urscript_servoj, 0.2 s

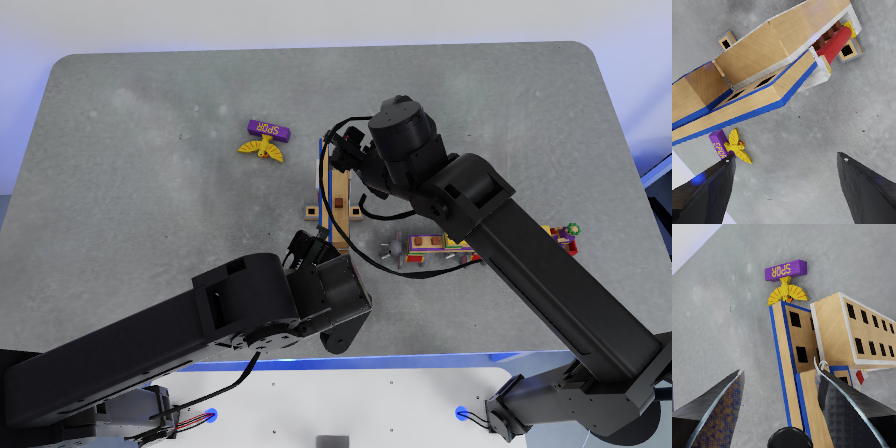R joints 39 91 96 -43 1 61, 363 -27 290, 60 47 -64, -16 -72 -68, 41. L joints -69 92 105 -90 -29 53, 186 46 266, 50 -1 -87, -75 51 -43, 62. Camera 5 -8 847, 41 0 -91, -1 -100 0
servoj([0.6859, 1.5878, 1.6681, -0.7524, 0.0196, 1.0643]) # right
rq_move(136) # right
servoj([-1.1964, 1.6122, 1.8276, -1.5707, -0.5032, 0.9287]) # left
rq_move(77) # left

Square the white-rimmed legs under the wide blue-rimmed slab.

servoj([0.7351, 1.6883, 1.8470, -0.9672, 0.1579, 0.9724]) # right
rq_move(138) # right
servoj([-1.1780, 1.5870, 1.8094, -1.5665, -0.4886, 0.7365]) # left
rq_move(75) # left
